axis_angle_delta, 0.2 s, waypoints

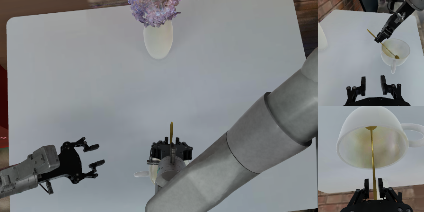R 303 -22 102, 50 -9 -86, 17 99 0, 18. L 289 154 130, 24 -87 -44, -96 -27 0, 30. Camera 165 22 1010, 24 -3 -97, -11 -99 0

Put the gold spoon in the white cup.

right position: 0.1 -2.1 3.5; rotation: 0.41 0.57 -0.72 7.2; gripper: 2.5
left position: 0.0 0.0 0.0; rotation: -0.66 0.19 -0.73 0.1; gripper: 3.0
